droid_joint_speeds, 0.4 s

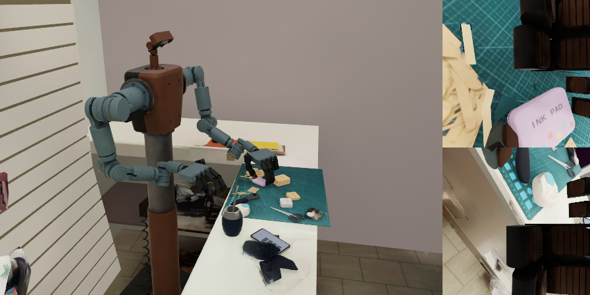R joints 93 -100 28 62 -99 -90 -63, 376 -213 88, 31 19 -93, -66 75 -6, 83, tips -75 -62 116, -96 -156 118, -74 -170 114, -14 -81 61, 6 -92 53. L joints -102 -97 -91 51 -107 -46 -48, 508 106 21, 2 -1 -100, 92 -40 2, 73, tips -69 67 111, -91 159 115, -63 161 113, -12 82 61, 8 92 53. Camera 949 -1674 855, -32 88 -34, 94 35 0

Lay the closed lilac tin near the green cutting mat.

[0.00, 0.00, 0.00, 0.00, 0.00, 0.00, 0.00, 0.41, 0.000, 0.000, 0.000, 0.000, 0.000, 0.000, 0.000, 0.000, 0.000, 0.000, 0.000, 0.000, 0.000, 0.000, 0.000, -0.01, -0.01, -0.01, -0.04, 0.01, 0.02, 0.05, 0.36, -0.008, -0.004, 0.004, -0.007, 0.014, -0.003, -0.019, 0.045, -0.007, 0.000, 0.000, 0.000, 0.000, 0.000, 0.000]
